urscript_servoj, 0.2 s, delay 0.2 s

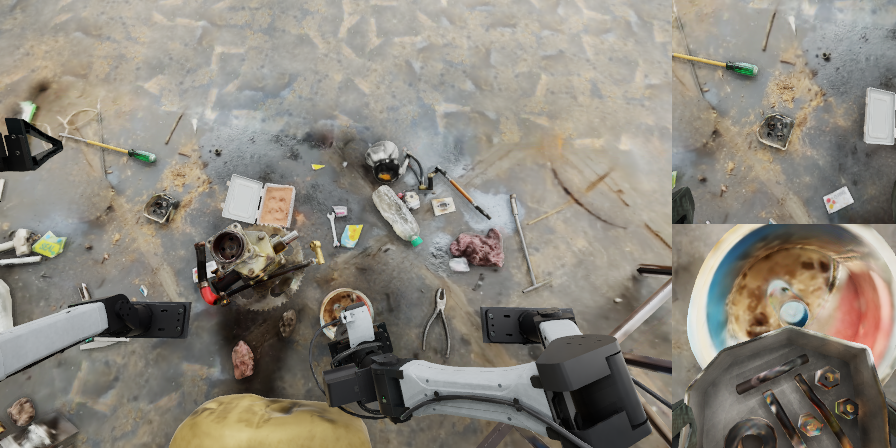R joints 102 119 73 -34 18 82, -31 -42 114, 27 22 -94, 33 -94 -12, 85. L joints 12 76 98 -84 6 11, 274 485 440, 47 0 -88, 0 -100 0, 98. Camera 60 6 850, 24 0 -97, 2 -100 1
servoj([1.7793, 2.0841, 1.2801, -0.5998, 0.3163, 1.4282]) # right
rq_move(34) # right
servoj([0.2065, 1.3347, 1.7179, -1.4677, 0.1018, 0.1872]) # left
rq_move(0) # left

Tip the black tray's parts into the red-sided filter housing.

servoj([1.7740, 2.0651, 1.3077, -0.6110, 0.3492, 1.4288]) # right
rq_move(75) # right
